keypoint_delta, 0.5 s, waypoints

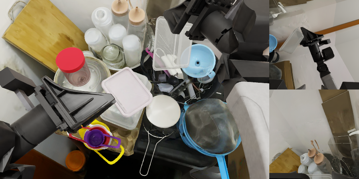R 103 346 410, -43 6 90, 81 45 36, 74. L -52 334 171, 78 -17 60, 5 -94 -33, 34. Camera 729, -1 86 51, 100 1 0

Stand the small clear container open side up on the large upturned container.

R477506453482438455394501463 L500500500500499499500499499
